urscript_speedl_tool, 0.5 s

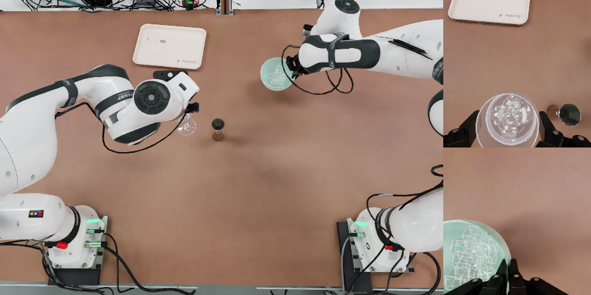R 262 939 617, -16 99 4, 97 17 -18, 6. L -152 820 417, 0 92 40, 100 1 -1, 74. Camera 1060, -2 95 33, 100 2 0

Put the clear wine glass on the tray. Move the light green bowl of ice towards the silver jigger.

speedl(in_tool([-0.003, -0.188, 0.028, 0.00, 0.00, 0.00]), a=5) # right
rq_move(254) # right
speedl(in_tool([0.247, -0.112, 0.085, -0.01, -0.01, 0.00]), a=5) # left
rq_move(161) # left
